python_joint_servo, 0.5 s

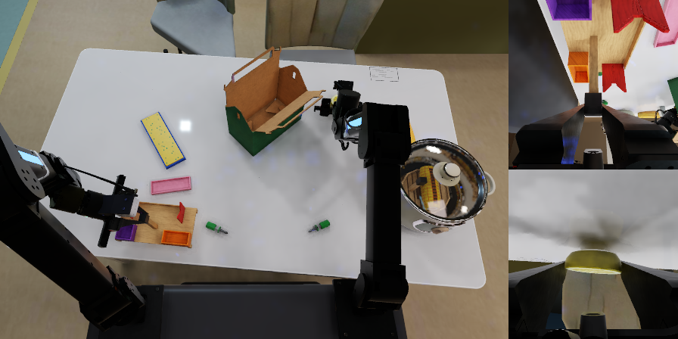R joints -4 163 102 29 9 -2, 624 -326 26, 78 -21 -58, 21 97 -7, 56. L joints 32 118 51 -55 35 142, 203 267 168, -8 -68 -73, 99 -14 2, 21. Camera -3 -4 912, 40 -2 -92, -4 -100 0
right.servo_j([-0.076, 2.839, 1.784, 0.512, 0.149, -0.033])
right.gripper.move(0.056)
left.servo_j([0.565, 2.052, 0.892, -0.968, 0.611, 2.486])
left.gripper.move(0.021)

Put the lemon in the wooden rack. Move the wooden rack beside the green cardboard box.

right.servo_j([-0.093, 2.666, 1.557, 0.567, 0.016, -0.492])
right.gripper.move(0.016)
left.servo_j([0.149, 1.868, 0.750, -0.619, 0.825, 1.856])
left.gripper.move(0.000)
